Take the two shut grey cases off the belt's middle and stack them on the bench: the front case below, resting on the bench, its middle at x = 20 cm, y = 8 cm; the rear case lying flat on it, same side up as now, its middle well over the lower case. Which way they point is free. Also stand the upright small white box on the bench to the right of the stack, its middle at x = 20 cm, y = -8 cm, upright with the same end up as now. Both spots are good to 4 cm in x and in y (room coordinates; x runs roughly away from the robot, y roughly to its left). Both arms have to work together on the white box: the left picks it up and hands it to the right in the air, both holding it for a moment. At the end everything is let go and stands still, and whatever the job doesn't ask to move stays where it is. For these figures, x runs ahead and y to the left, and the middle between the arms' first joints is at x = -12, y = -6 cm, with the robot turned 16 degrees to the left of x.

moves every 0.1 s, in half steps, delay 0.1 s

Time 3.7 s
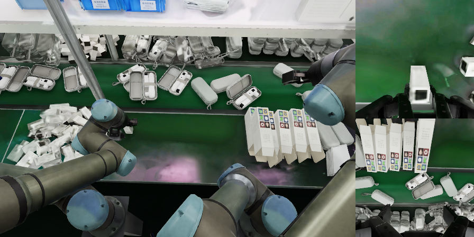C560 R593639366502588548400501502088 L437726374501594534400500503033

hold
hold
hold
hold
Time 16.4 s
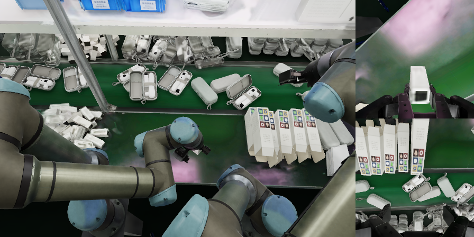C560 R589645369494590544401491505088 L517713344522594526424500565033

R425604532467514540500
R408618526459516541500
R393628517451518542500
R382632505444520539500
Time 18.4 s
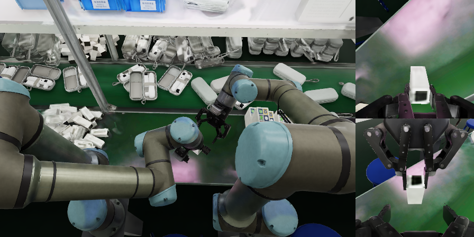C560 R524715351457575450424500565088 L517713344522594526424500564033

R488514483491500509472
R483520478487500512474
R485520480487500510491
R488518481489500509500
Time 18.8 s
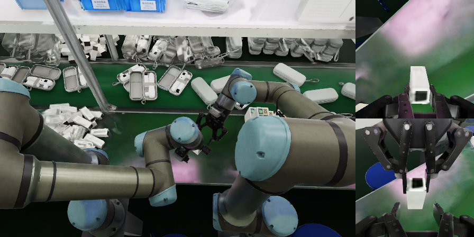C560 R522717349454570446424500565060 L517713344522594526424500565033

R486518482493500507500
R486520482497500504500
R484522482496500502500
R483522480
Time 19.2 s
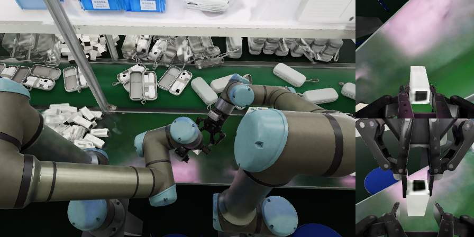C560 R519721345451566443424500565060 L517713344522594526424500565033

R484520482496500502500
R488514487
R493508495
R496504497
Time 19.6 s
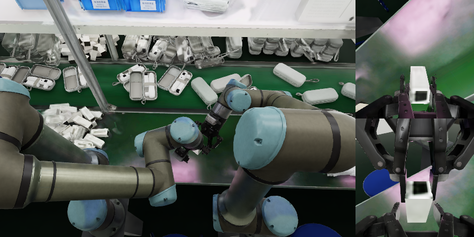C560 R517724342451564442424500565060 L517713344522594526424500565033

R498504496
R498502498500500500460
R500502500500500500460
R500500500500500500460
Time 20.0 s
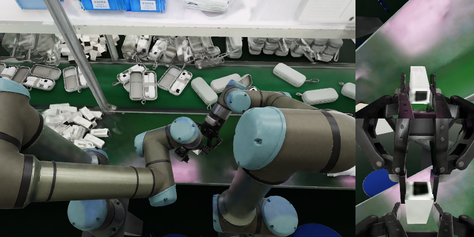C560 R517724342451564442424500565041 L517713344522594526424500565033

R500500500500500500460
R500500500500500500467
R500500500500500500467
R500500500500500500467
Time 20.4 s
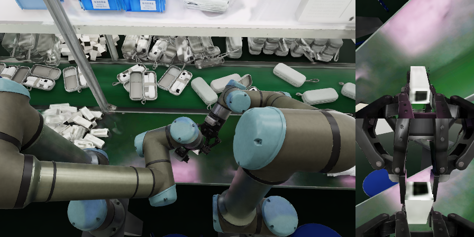C560 R517724342451564442424500565033 L517713344522594526424500565033

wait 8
L500500500500500500540
L500500500500500500540
L500500500500500500540
L500500500500500500540
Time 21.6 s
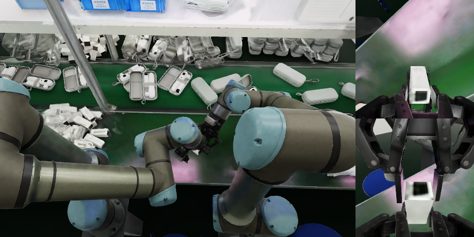C560 R516724342451564442424500565033 L517713344522594526424500565055

R502506504 L498488496500500500531
R505510505 L495478493500500500518
R513514510500496500490 L489470493500500500505
R522514511500492500490 L483472496
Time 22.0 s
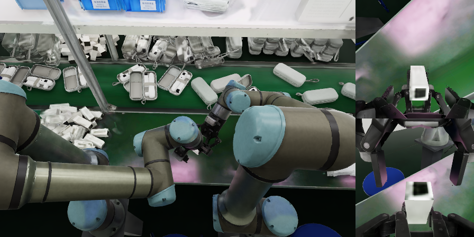C560 R517725342451564441423500564033 L516710343522594526424499565087

R528516513500488500490 L481474496500498500500
R528516513500486500490 L481474496
R526516513500488500490 L483476496500496498500
R524514511500488500490 L480478499
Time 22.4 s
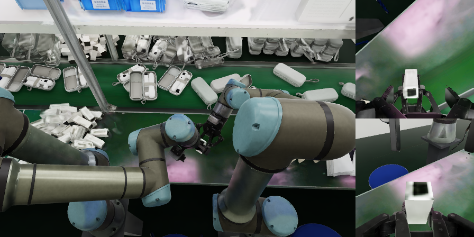C560 R522728345456564438418500558033 L513705342521594527423500564087

R526516511500488500490 L476480501500496500500
R526516511500486500490 L472482502500496502500
R528516511500488500490 L472482502500494500500
R526514511500488500490 L474482501
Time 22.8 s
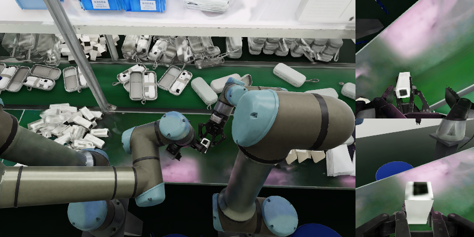C560 R527731346461564434414500551033 L509702342521594527421500562087

R517520508500494500490 L470486502500494500500
R506526503 L470486502
R500522500 L470486502500494500500
R500514500 L470486504500494500500
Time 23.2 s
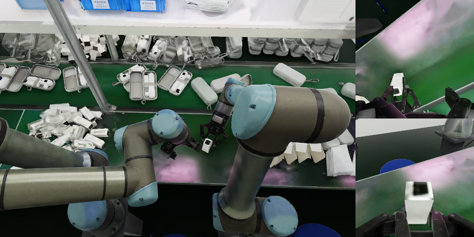C560 R529735347463564433413500549033 L504699343520594528419500559087

R500506500 L470488504500494500500
R500506500 L470488504500494500500
R500504500500500500540 L470486502
R500504500500500500540 L470486502500494500500
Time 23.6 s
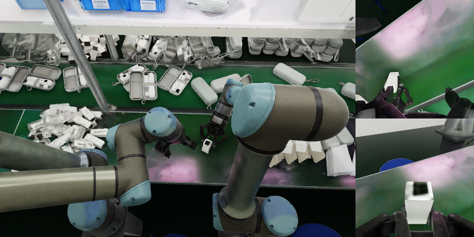C560 R529736348463565433413500549033 L498696343519594529417500556087

R500502500500500500540 L470486502500494500500
R500502500500500500540 L470488502498494500500
R502494502507500495531 L468486504498494500500
R503486506515500492518 L470486502
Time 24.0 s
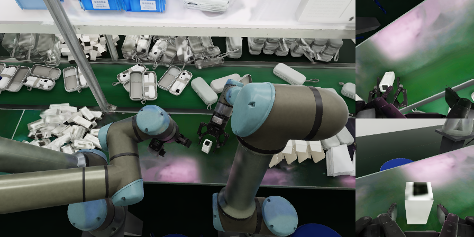C560 R529736348463565434413500549083 L493694344518594529415500553087

R505480507521500489505 L472484503500494500500
R503480508523500487500 L472486502
R503480506524500485500 L470486504500494500500
R500478504526500485500 L470486502500494500500
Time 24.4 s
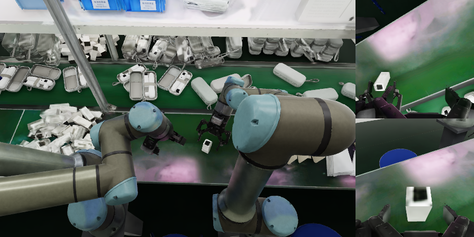C560 R529733349469577444413500549088 L488691344517594529414500551087

R500480504527498487500 L472484503500494500500
R499478504527498487500 L474478503500494500500
R499480506526500485500 L476478503
R501478506526500485500 L478476503500496500500
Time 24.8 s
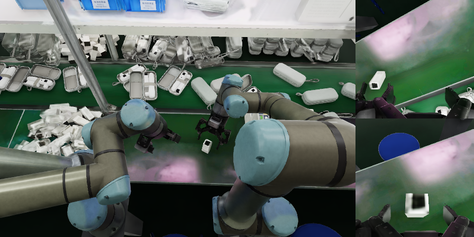C560 R529729350477588458412500548088 L483688345516594530412500548087

R501480506526500485500 L478476503500496500500
R500478504525500487500 L480474502500494500500
R500478504527500487500 L478476503
R500478504527500487500 L480476502500496500500
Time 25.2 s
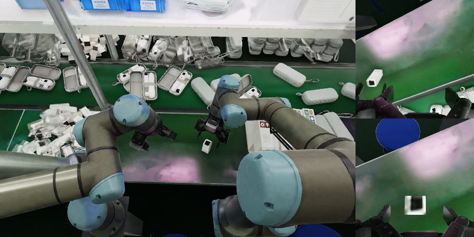C560 R530725351485595473412500548088 L479684346515594530411500545087

R500480504526500485500 L478476503500496500500
R501478506526500485500 L480474501
R501478506526500485500 L478474503500494500500
R501478506527500487500 L478474503
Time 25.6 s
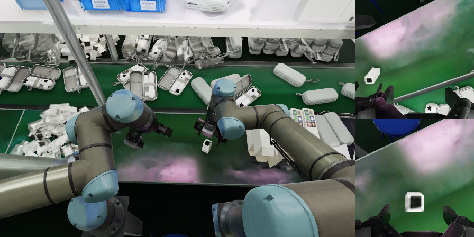C560 R530721352494599489412500548088 L475679346514594531410500543087

R500478504525500487500 L478476503500494500500
R500478504527500487500 L478476503
R500478504527500487500 L480476502500496500500
R500486502517500492500 L486484502
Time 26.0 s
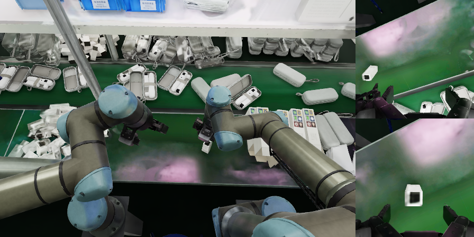C560 R530718353503600506412500548088 L471675347513594531409500540087

R500494502505500495500 L494492499
hold
hold
hold
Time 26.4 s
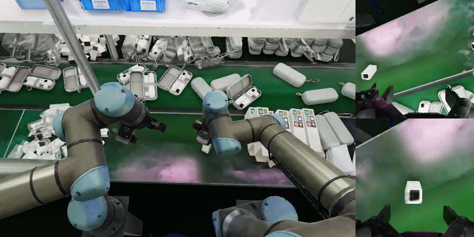C560 R530717353505600508412500548088 L470674347513594531408500540087

hold
L495496505500498498500
L476488517500496498500
L450474535500492498500
L424460550500488500500
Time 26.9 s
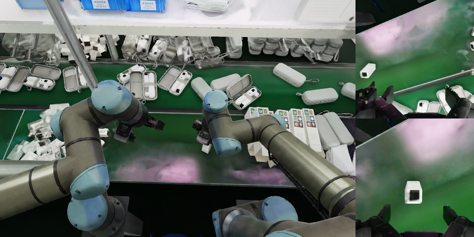C560 R530717353505600508412500548088 L466672349513594531407500538087

L400450557502486500500
L382444557502484500500
L369440551502484498500
L366440541504482498500
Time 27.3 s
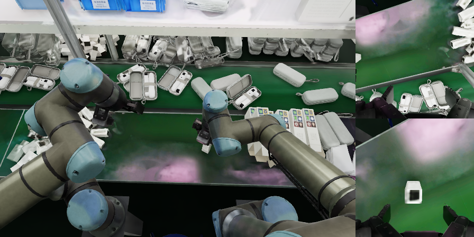C560 R530717353505600509412500548088 L446661360511594534404501528087

L373444528504484500500
L387450518506486501500
L410460509504490501500
L442476503502494500500
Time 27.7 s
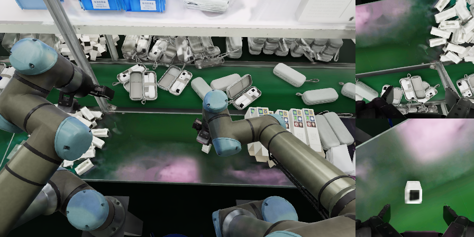C560 R530717353505600509412500548088 L425652364507592538402500519087

L476490501
L496500500
hold
hold
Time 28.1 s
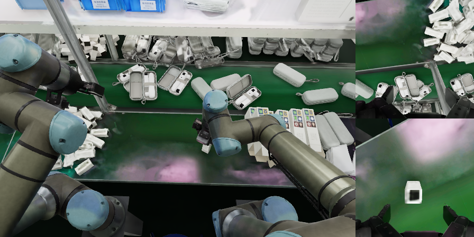C560 R530717353505600509412500548088 L422651364507592538402500518087

hold
R499498504500498502500
R495498521500492502500
R491496543502484504500
R488494568504476503500
R487494588505470505500
R485496607505462505500
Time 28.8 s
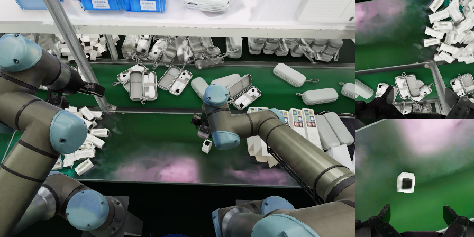C560 R528716364501599511407497536088 L422651364507592538402500518087

R485500621507458505500
R488502632511454505500
R491506640513452504500
R496512646512448502500
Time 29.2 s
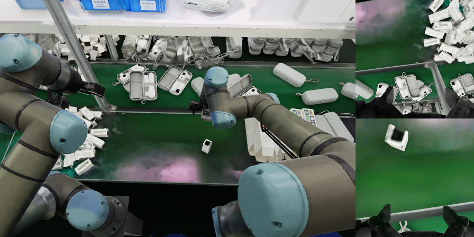C560 R525715387494598516401493507088 L422651364507592538402500518087

R500518645512448502500
R506524642514448500500
R509528634516452500500
R512530626516454498500
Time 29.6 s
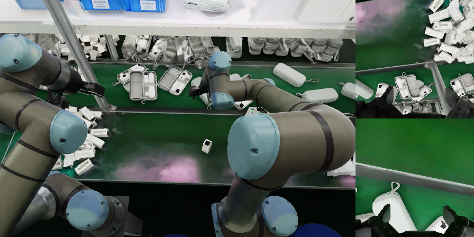C560 R526719414487597522404493474088 L422651364507592538402500518087

R514530613516460498500
R516530599514464498500
R514526579512472499500
R511520559508478499500
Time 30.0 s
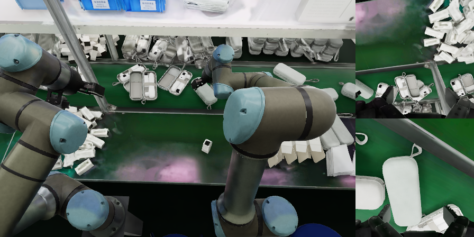C560 R528724432483595527413498452088 L422651364507592538402500518087

R506514535506486497500
R504508516502494500500
R502504504
hold
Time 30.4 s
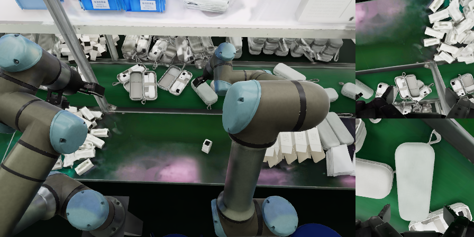C560 R529726437481594529416500446088 L422651364507592538402500518087

hold
hold
R499512504
R493522511
R492528515
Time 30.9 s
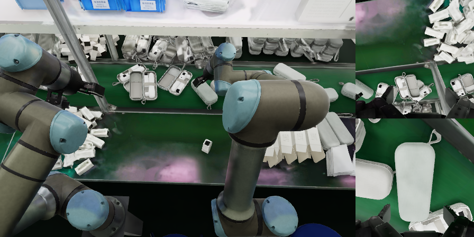C560 R529727438481594528415499447088 L422651364507592538402500518087

R491520511
R493522509
R493524509
R493532509
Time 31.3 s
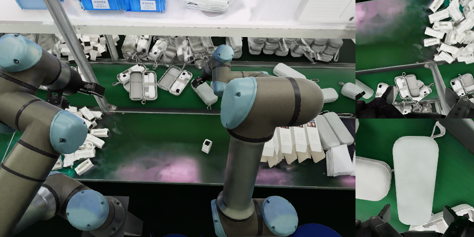C560 R528732440481594528415499447088 L422651364507592538402500518087

R493530509
R493532509
R493530509
R495522507
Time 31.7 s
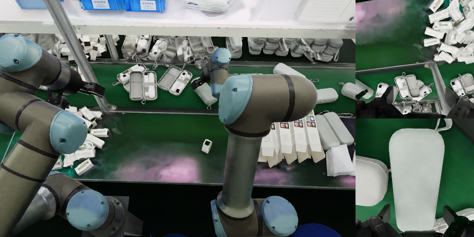C560 R527737441481594528415499447088 L422651364507592538402500518087

R497512504
R496506502
R496506502
R498504500502500500460
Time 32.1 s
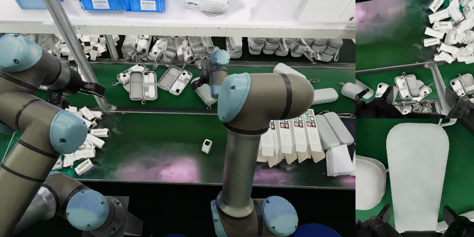C560 R526739442481594528415499447088 L422651364507592538402500518087

R498502500502500500460
R500500498500500500460
R498500498498500500460
R498500498500500500460
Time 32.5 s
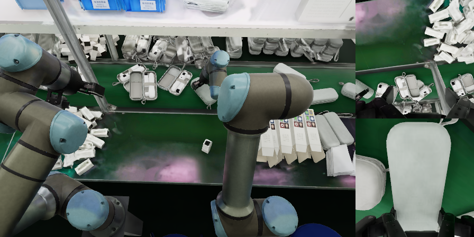C560 R526739442481594529415500447063 L422651364507592538402500518087

R498500498500500500460
R498500500500500500460
hold
hold
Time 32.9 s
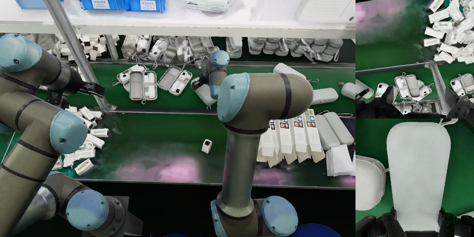C560 R526740442482594529415500447063 L422651364507592538402500518087

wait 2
R501488496
R505478491
R509468489
R511468489
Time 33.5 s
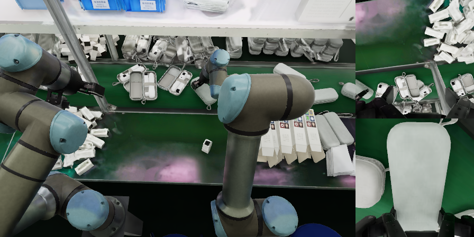C560 R526737441481594529415499447063 L422651364507592538402500518087

R511468489
R511468489
R511470491
R509474493
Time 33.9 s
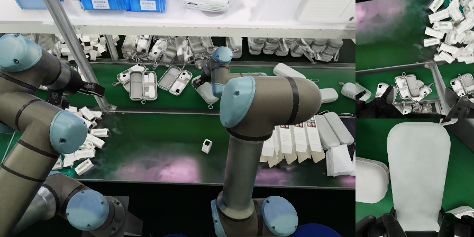C560 R527731439481594529415499447063 L422651364507592538402500518087

R507486495
R504494498
hold
hold
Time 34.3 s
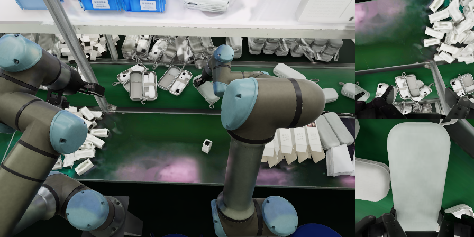C560 R528729438481594529415499447063 L422651364507592538402500518087

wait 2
R500500496
R486500484498506498490
R467502466496512499490
R447502446496518499490
R437504429494522499490
R429500414494528499490
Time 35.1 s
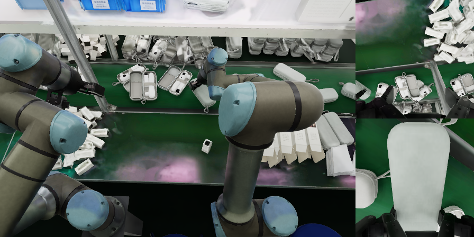C560 R520730429485595528410499455063 L422651364507592538402500518087

R425500403494532497490
R426500390498534496490
R429502386500536496490
R435500381500538498490
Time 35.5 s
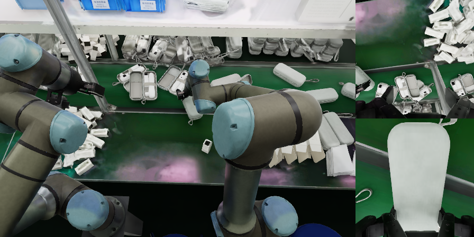C560 R507730410493596528403500476063 L422651364507592538402500518087

R443498382502538498490
R451496385504536500490
R460498392506532499490
R469498401506530499490
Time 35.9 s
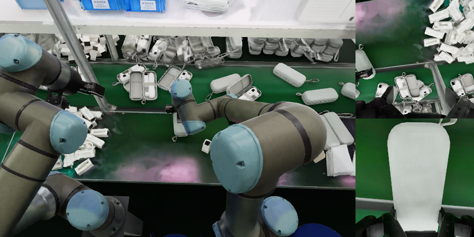C560 R497730389500595530400501499062 L422651364507592538402500518087

R477498412506526499490
R485496427506522501490
R489496447506516501490
R494498469504510501490
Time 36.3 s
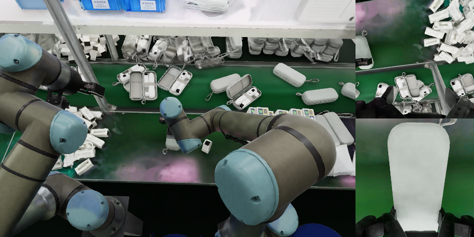C560 R494729375505594533401500513063 L422651364507592538402500518087

R496500486
hold
hold
hold
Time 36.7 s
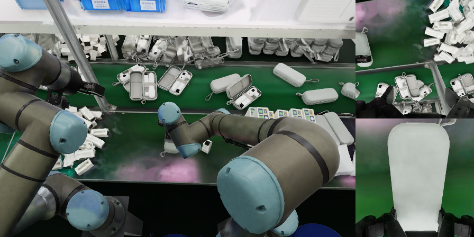C560 R494729373505594534401500515063 L422651364507592538402500518087

hold
R500512500
R500524500
R500534500
R500532500
R500522500
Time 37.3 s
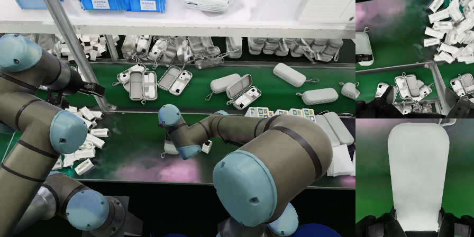C560 R494734373505594534401500515063 L422651364507592538402500518087

R500512500
R500508500
R502508500
R502506498500500498526
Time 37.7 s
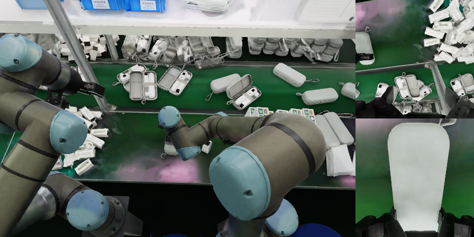C560 R494735373505594534401499515062 L422651364507592538402500518087

R502504498500500498526
R502504500500500498526
R500502502500500500518
R500490502500500500505
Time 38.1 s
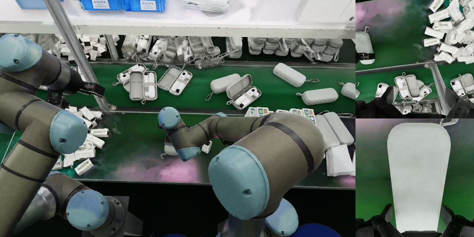C560 R494736373505594534401500515088 L422651364507592538402500518087

R500476500
R500466500
R500466502
R500474502
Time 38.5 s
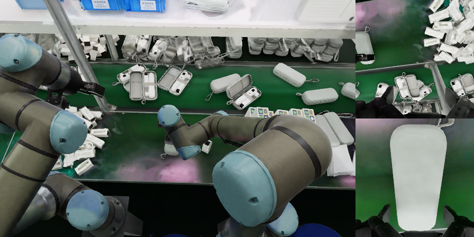C560 R494731373505594534401500515088 L422651364507592538402500518087

R500472502
R500470500
R500466502
R500466500
